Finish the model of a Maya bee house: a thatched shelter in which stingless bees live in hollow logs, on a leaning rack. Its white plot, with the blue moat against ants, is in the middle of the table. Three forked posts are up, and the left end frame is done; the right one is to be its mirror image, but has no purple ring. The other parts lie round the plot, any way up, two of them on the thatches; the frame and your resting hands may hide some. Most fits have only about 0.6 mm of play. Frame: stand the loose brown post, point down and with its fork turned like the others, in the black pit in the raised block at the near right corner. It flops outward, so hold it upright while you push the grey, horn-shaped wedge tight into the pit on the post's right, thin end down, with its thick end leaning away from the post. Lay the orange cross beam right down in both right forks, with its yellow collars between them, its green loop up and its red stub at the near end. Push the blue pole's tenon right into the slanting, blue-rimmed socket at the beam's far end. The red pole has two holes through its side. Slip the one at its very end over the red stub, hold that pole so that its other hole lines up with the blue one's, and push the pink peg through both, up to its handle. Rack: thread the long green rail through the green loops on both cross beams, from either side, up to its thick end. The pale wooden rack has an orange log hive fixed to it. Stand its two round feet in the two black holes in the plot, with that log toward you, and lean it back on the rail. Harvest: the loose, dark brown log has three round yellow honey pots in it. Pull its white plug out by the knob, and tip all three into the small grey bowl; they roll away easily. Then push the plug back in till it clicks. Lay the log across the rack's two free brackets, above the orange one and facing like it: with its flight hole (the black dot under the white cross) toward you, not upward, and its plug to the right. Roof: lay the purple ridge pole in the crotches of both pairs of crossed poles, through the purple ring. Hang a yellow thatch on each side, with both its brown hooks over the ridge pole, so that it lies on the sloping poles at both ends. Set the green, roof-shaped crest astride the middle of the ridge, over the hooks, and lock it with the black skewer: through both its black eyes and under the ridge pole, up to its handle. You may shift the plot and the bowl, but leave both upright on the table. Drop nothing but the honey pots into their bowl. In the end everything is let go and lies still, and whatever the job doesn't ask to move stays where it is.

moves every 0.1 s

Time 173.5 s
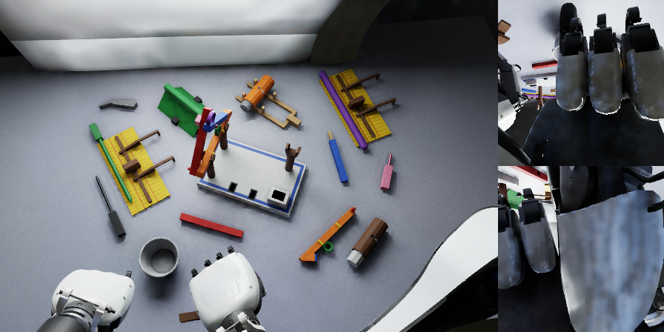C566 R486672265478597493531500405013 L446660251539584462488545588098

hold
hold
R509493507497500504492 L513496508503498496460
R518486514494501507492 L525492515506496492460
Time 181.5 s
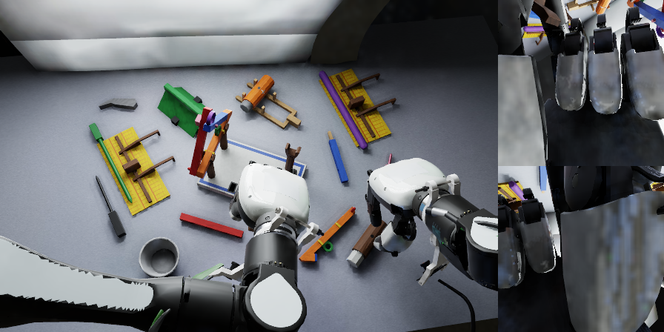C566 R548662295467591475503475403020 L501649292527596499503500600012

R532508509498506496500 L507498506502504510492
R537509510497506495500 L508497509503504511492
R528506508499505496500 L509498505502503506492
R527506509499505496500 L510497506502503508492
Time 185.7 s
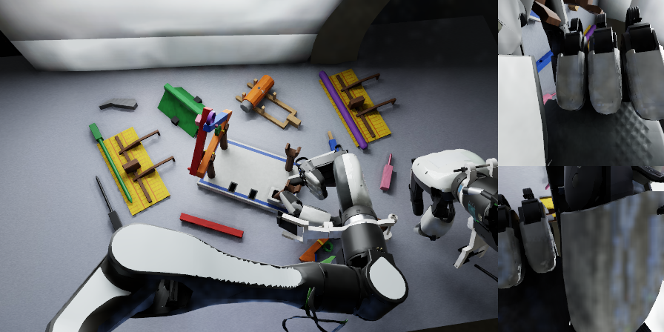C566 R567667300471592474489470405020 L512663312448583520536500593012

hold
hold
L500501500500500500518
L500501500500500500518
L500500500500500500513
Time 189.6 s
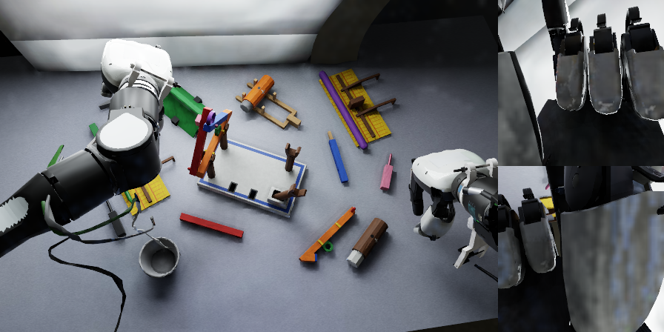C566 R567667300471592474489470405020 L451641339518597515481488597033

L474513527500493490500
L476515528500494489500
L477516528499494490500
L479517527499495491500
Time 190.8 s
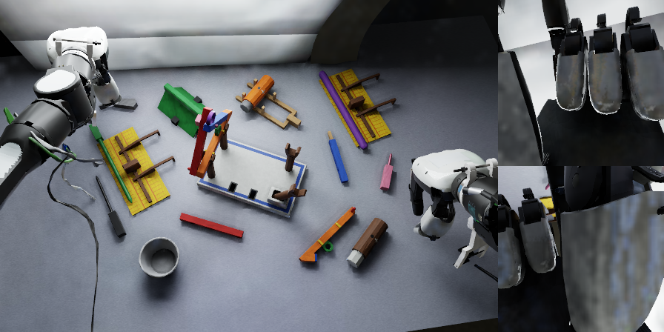C566 R567667300471592474489470405020 L430661363543588521460498591033

L500517507
L502518506499499498500
L501515505
L500512504
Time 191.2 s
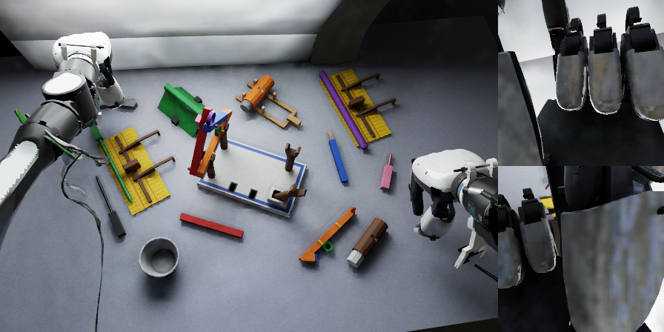C566 R567667300471592474489470405020 L430667365545587520459500591033

L500507502
L502506501
L502506501
L501508501
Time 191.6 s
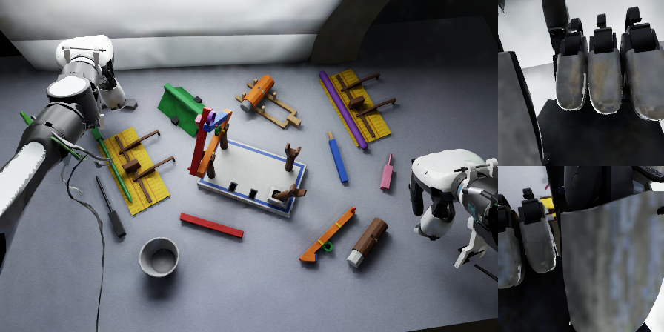C566 R567667300471592474489470405020 L430670366545587520458500591033

L502508501
L502508501
L502505500
L501502500
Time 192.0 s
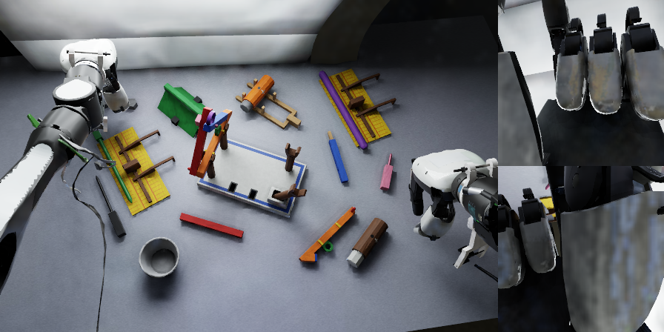C566 R567667300471592474489470405020 L431672366545587520459500591033

hold
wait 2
L501506501
L503513501
L504517501499500500500
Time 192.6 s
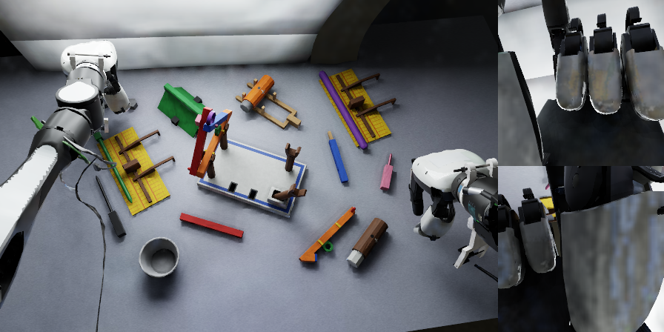C566 R567667300471592474489470405020 L430675366545587521458500591033

L506518501
L507514501
L505512500
L504508499500500500464
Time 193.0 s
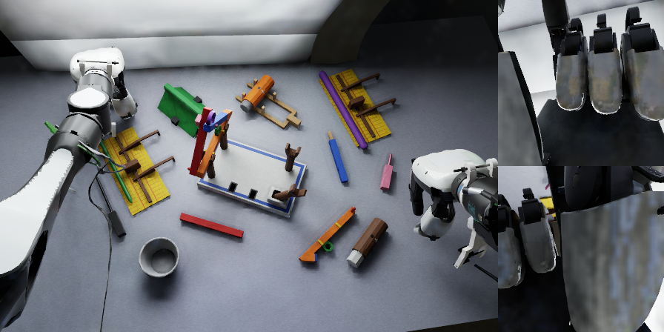C566 R567667300471592474489470405020 L432679367546587520458501591029

L503506498500500501464
L503507496500500501479
L504507496499500501486
L504508495499501501486
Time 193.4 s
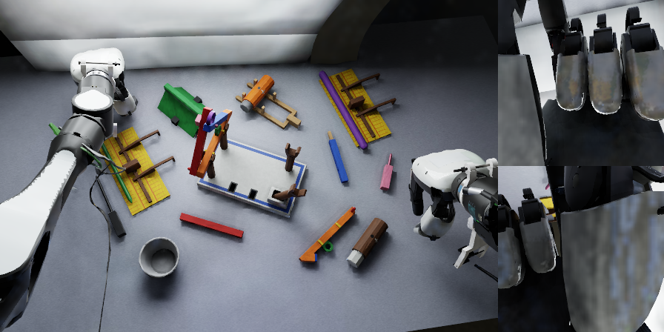C566 R567667300471592474489470405020 L432680367545587522457499590018

L506509494499501500486
L505509494
L505509494
L501497498
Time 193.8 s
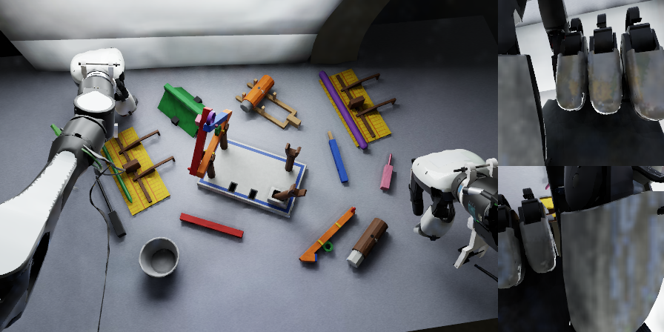C566 R567667300471592474489470405020 L432680367544587522457499590017

L498485502
L499478503
L499473503501498496490
L497483501
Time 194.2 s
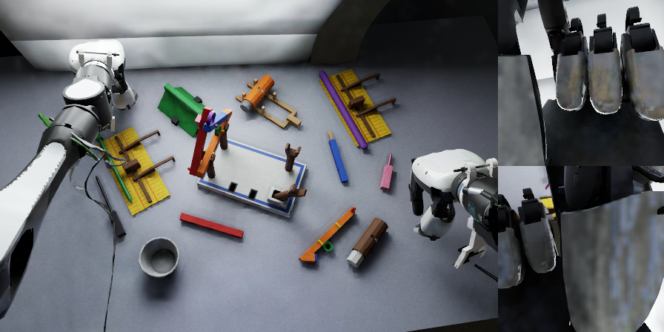C566 R567667300471592474489470405020 L433673367545587520459501591017

L495493500
L496498500
hold
hold
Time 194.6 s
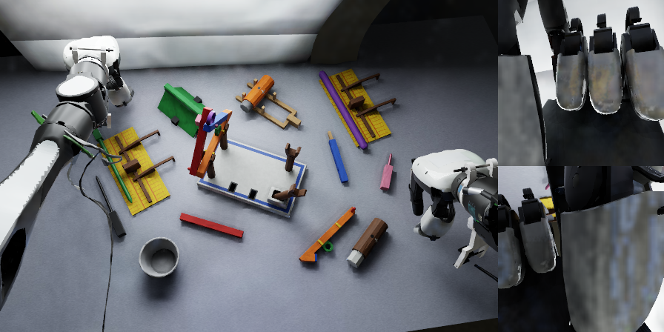C566 R567667300471592474489470405020 L432672367546586521458501591017

hold
R489497495498504502508 L504497487500500498490
R478493490496509505508 L509495475500501495490
R471492490494511506506 L507490467500502494490
R470493491493510506505 L502486465500501494490
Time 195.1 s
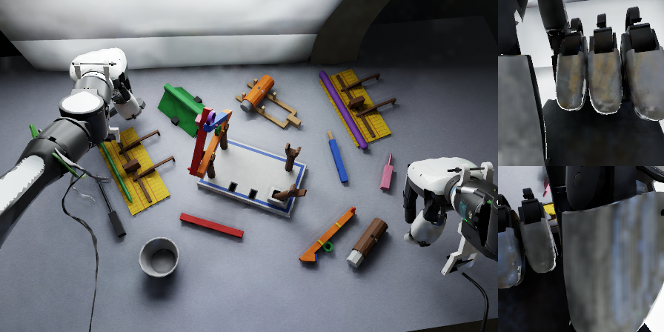C566 R561665296464589472479463410024 L439670358555581520460505591017

R473494495494509505500 L497485470501500495490
R474495495494508504500 L498485470501499495490
R474495494493508503500 L502486467501499495490
R472495494492508503500 L506486465501500494490
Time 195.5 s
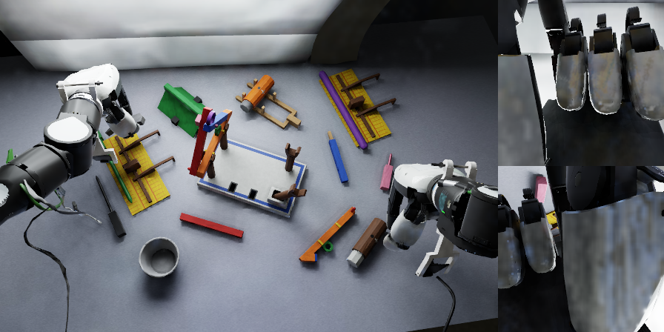C566 R552663293456584468470453417024 L442665346562575522459508591017

R480497497496505502500 L501491478
R479497496495504502500 L502491478500500498490
R476495492492506503500 L506490473500498495490
R472494492491508503500 L510489467500498494490
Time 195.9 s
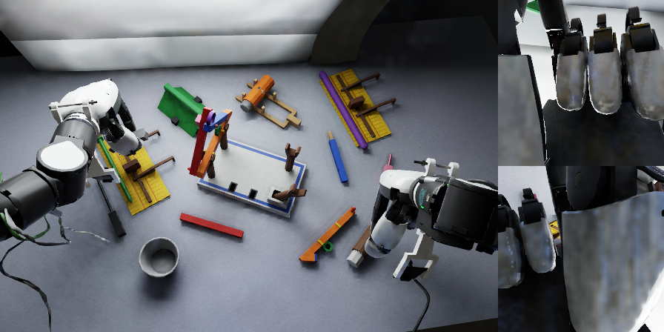C566 R544662290450579464464444425024 L445662336567571522459511590017

R479496496495504502500 L505493478500500497490
R479495495495503502500 L507493479501500497490
R476494492492506502500 L510492474502499496490
R473492491491507502500 L514492467501500496490
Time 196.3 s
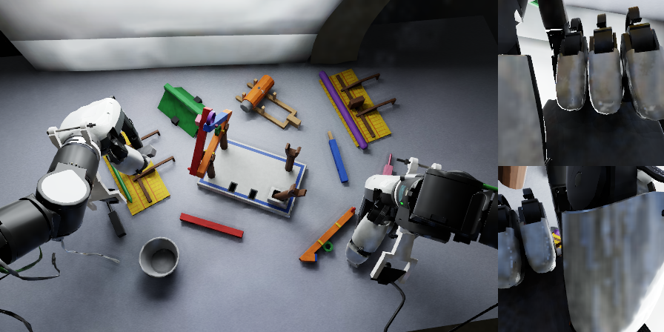C566 R536660287445574461460436435024 L450659326571566524458512590017

R480495495495503501500 L509495478
R480495496495503501500 L511494480501500497490
R477493495492506501500 L514492477502499495490
R474491494491508501500 L518492470501500495490
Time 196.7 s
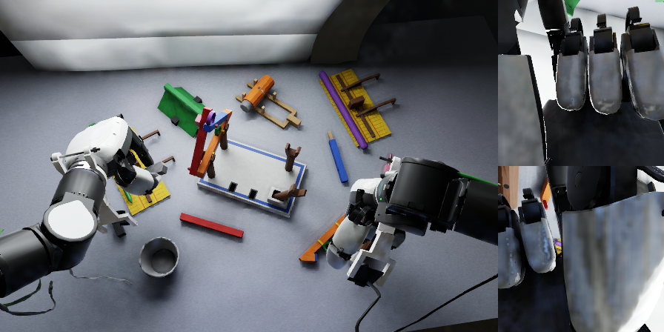C566 R528658284441569458456429445024 L456657317575561525459514590017

R481494497495504501500 L512495480
R482494497495504501500 L514495481501501498490
R480493497492507501500 L517493479503500496490
R478492498491508500500 L522492472502501495490
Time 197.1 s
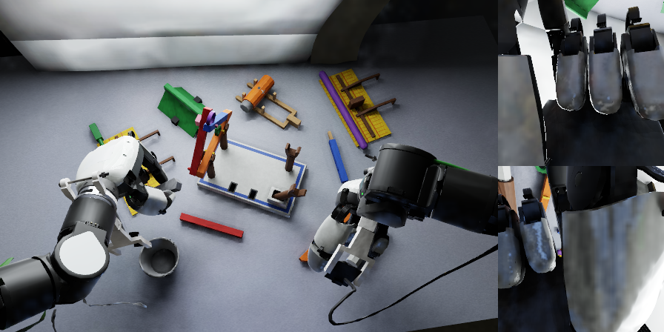C566 R521655282436564457452424456024 L463654309579556526460514591017

R483494500495504500500 L515496481501501497490
R485495500495504500500 L516495482501501496490
R484494500493506500500 L519494480502500495490
R483494501492508500500 L525493474502502494490
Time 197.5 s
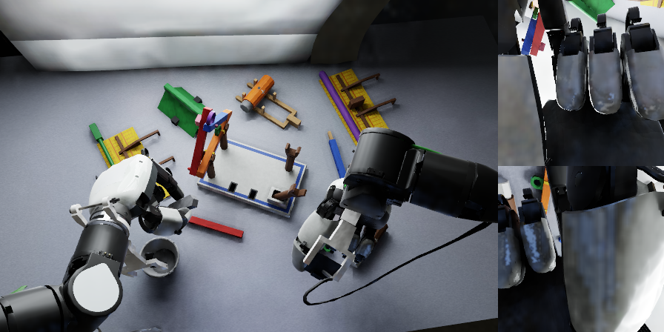C566 R515653282433560457449420468024 L471652301583550527462515591017

R486495502495505500500 L520496481501502496490
R488497502495505500500 L520497481501502496490
R488497502493507500500 L523495479502501494490
R487497502491508499500 L528494474501502493490
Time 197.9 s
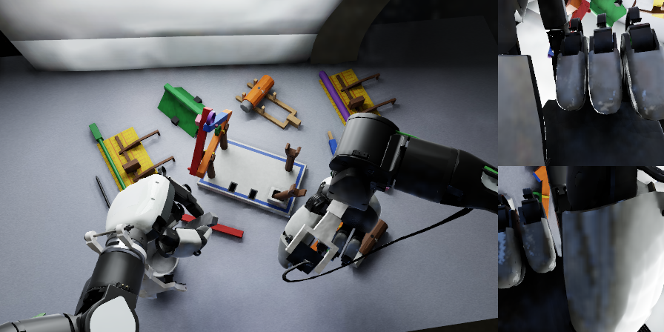C566 R510651282429556458447418480024 L479650293586543526464516592017

R491498502494504499500 L521497482500502496490
R493501503495504499500 L521501483501501496490
R494502502494506499500 L523503481502500495490
R495503502493506499500 L526504477501501494490
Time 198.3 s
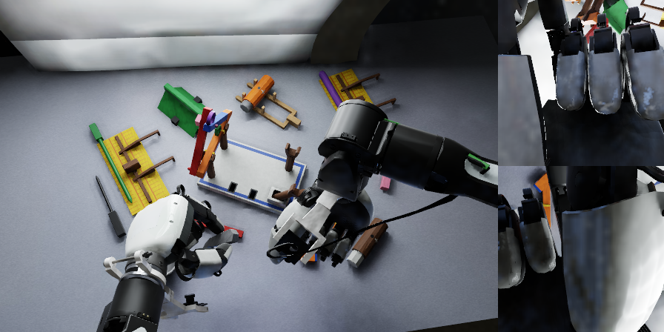C566 R507651283426553459445417491024 L487651287589538527465516592017

R497503501496504499500 L521502482500502495490
R499502501 L516505488
L512508491502499498490
L512510490
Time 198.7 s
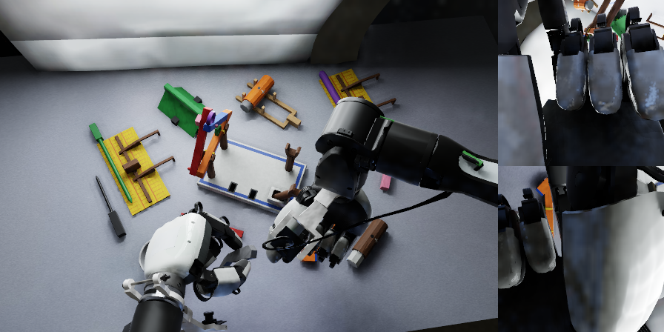C566 R507651283426553459444417494024 L493653282590534527466516593017

L512509490500500498490
L510506493
L507506495501499499490
L505506496
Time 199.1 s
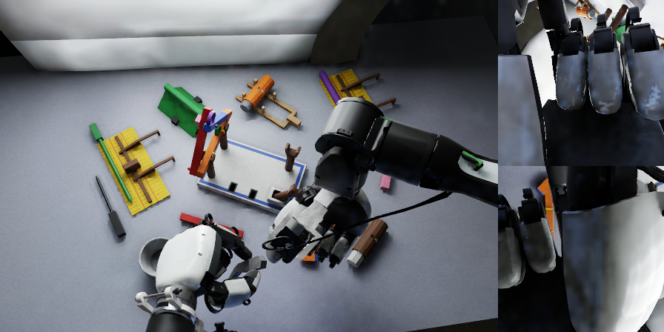C566 R507651283426553459444417494024 L496655279591532527466517593017

L505506496
L504506496
L504505497501499500490
L502503498
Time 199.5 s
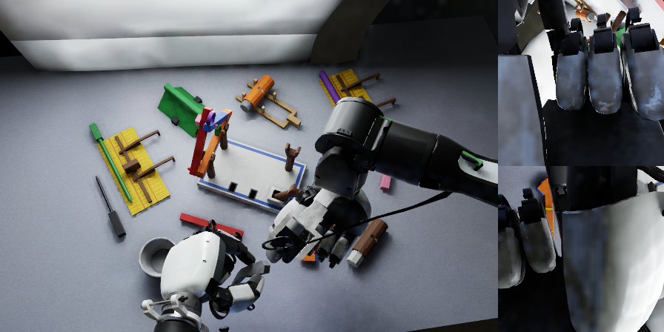C566 R507651283426553459444417494024 L497657278590532528465516592017

L502501499
hold
hold
hold
R495504496501501499500
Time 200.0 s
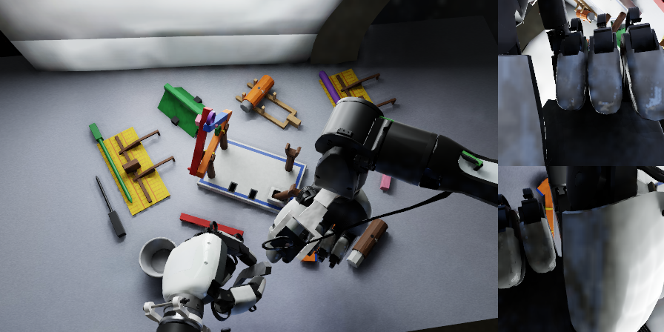C566 R506652283425554460444418494024 L498657278590532529465516592017

R491507493503502499500
R492505492503500499500
R493504491502500499500
R493505493502501499500
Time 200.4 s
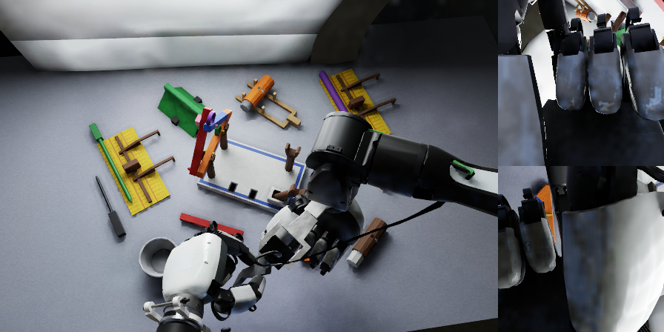C566 R504654281425556465442419494024 L498657278590532529465516592017

R494505493502501499500
R494504493501501499500
R494504495
R494505496
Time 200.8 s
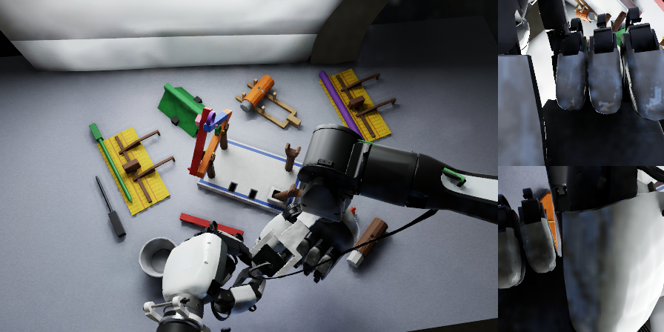C566 R502655279425557467441420494024 L498657278590532529465516592017

R494505498
R496503498
R499501500
R500501500501500500474
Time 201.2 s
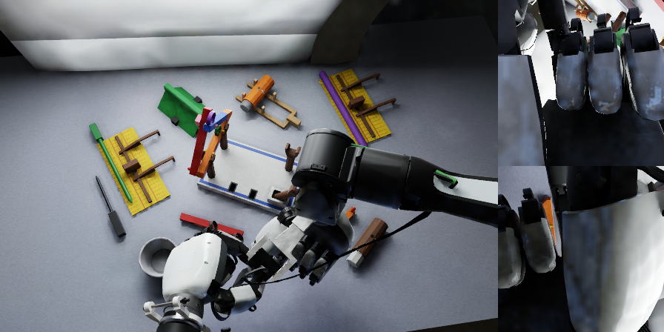C566 R500656279425557467441420494021 L498657278590532529465516592017

R500501500501500500474
R500500500500500500486
R501500500500500500493
R501500500500500500493
R500500500500500500493
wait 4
L500500500500500500518
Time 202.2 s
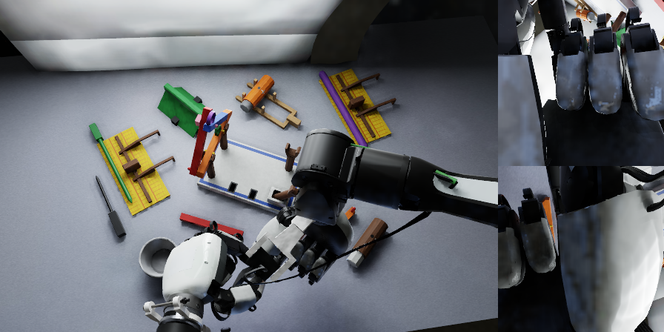C566 R500656279425557467441419493012 L498657278590532529465516592016

L500500500500500500518
L500500500500500500514
L500500500500500500508
L500500500500500500506
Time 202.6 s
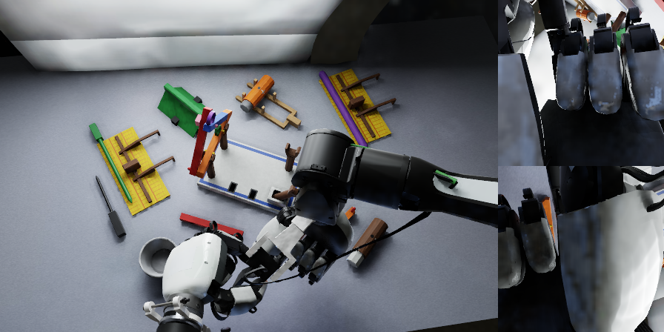C566 R500656279425557467441419493012 L498657278590532529465516592023

L500500500500500500505
L500500500500500500505
L500500500500500500505
L493497498
L487494495
L482493496499501501500
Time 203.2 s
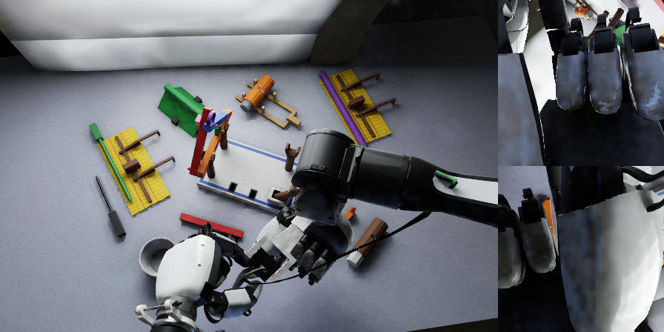C566 R500656279425557467441419493012 L495656276590532528465516592024

L481493497
R502495497507497497493 L482493503499504505500
R504489494513493495493 L484494506498507509500
R506486493515490496493 L485495511496509511540
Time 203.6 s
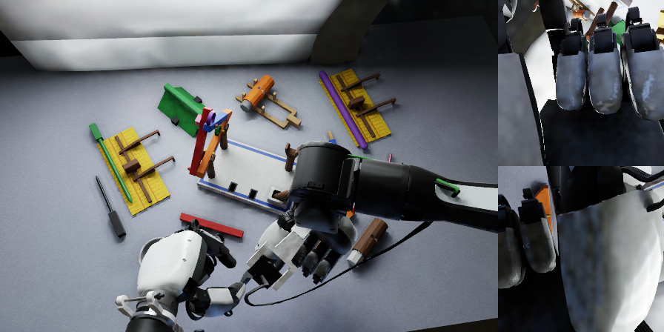C566 R502655278430565470438424481012 L489655277589540520471517594028

R508488498516490498493 L484497514495510512540
R514491506516490499493 L483500514494510512540
R517493510516489500493 L483503513494510512540
R523497516516489501493 L484505513494510512538
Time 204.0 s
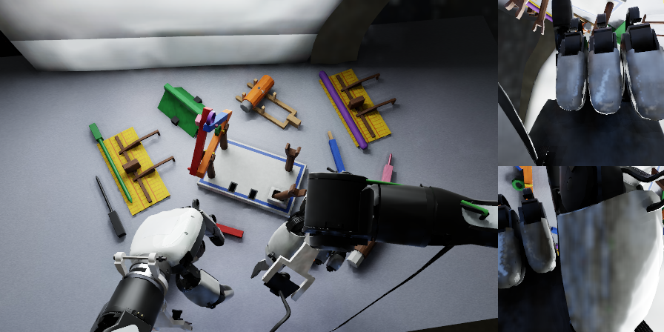C566 R507652282435572475442432455012 L484656280582557502484520597070

R527501518515490502493 L486505513494511511527
R532504520515491502493 L490505512493511509517
R535506519515491502493 L493506512493511508511
R534509517515491502493 L494510511493510507507
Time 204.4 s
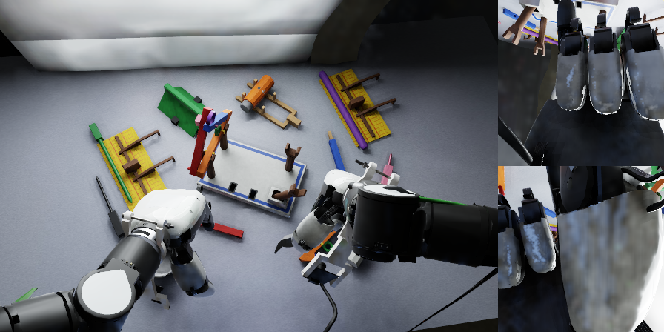C566 R516653290435574482454443432012 L478659285569570483497526596088

R532512515514491502493 L495514510493509507506
R528515513514491501493 L499510505495505503505
R524517513513490500493 L504503502
R518512519513491497493 L504500499
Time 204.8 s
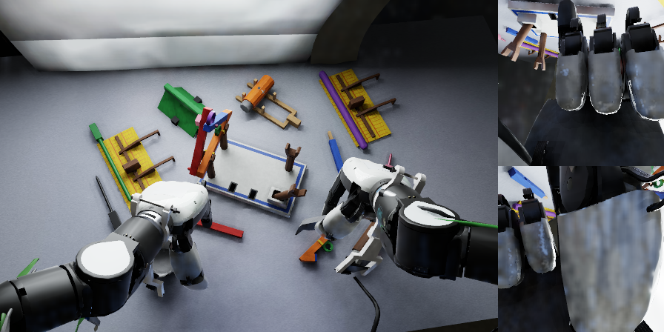C566 R525658298436576489465459416012 L476662287565572475502531595090

R512506523512494496493 L503499499
R506502520509497497493 L502499500
R502499517506499499493
R499497515505499499493
